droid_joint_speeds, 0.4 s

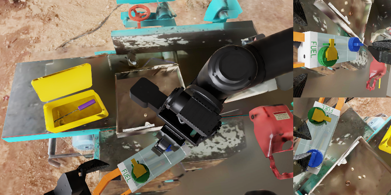R joints 76 -129 -76 -131 -162 31 -71, 314 -94 158, 16 9 -98, 40 -92 -2, 29. L joints -55 74 -84 -128 45 15 -29, 299 51 74, 2 -82 -58, -100 -5 3, 94. Camera 173 34 757, 42 -23 -88, -48 -88 0

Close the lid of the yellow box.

[-0.14, 0.67, -0.14, -0.18, 0.45, 0.86, 0.47, 0.69, -0.34, 0.29, 0.34, -0.26, 0.89, 0.69, 0.46, 0.00]
